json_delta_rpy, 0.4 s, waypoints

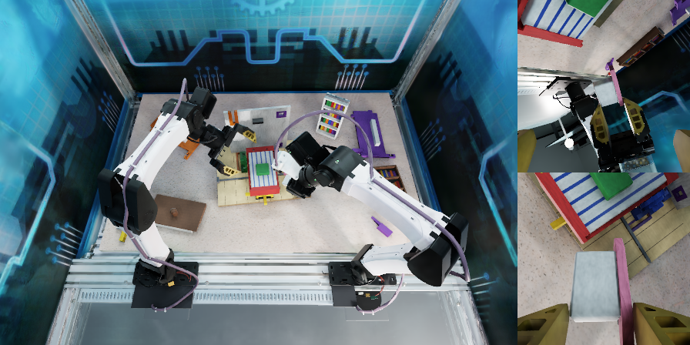R 227 -101 205, 34 23 -91, 86 -46 21, 39. L 289 52 244, -16 -78 -61, 73 -51 46, 92. Camera -152 -7 942, 48 2 -88, 0 -100 -2

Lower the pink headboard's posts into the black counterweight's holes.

{"right": {"position": {"x": 52.1, "y": 54.6, "z": 14.4}, "rotation": {"roll": 14.1, "pitch": 2.9, "yaw": 18.6}, "grip": 0.00}, "left": {"position": {"x": 42.1, "y": 39.8, "z": -8.3}, "rotation": {"roll": -18.5, "pitch": -30.2, "yaw": -2.9}, "grip": 1.00}}
